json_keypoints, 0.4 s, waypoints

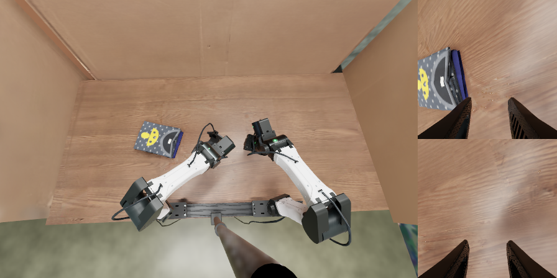R 282 -147 124, 31 18 -93, -27 -93 -26, 39. L 261 74 132, 47 22 -86, -45 -78 -44, 39. Camera 29 39 930, 33 0 -94, -2 -100 -1
{"right": {"points": [244.0, -168.2, 236.1, 289.7, -119.7, 131.9, 273.8, -174.6, 116.3]}, "left": {"points": [205.2, 47.6, 234.8, 248.2, 50.8, 118.9, 274.7, 97.0, 145.2]}}

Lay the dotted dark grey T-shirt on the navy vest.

{"right": {"points": [244.0, -168.4, 236.1, 290.0, -119.3, 132.2, 273.8, -175.4, 116.2]}, "left": {"points": [207.6, 43.9, 243.6, 252.1, 43.8, 128.2, 278.2, 91.6, 153.9]}}
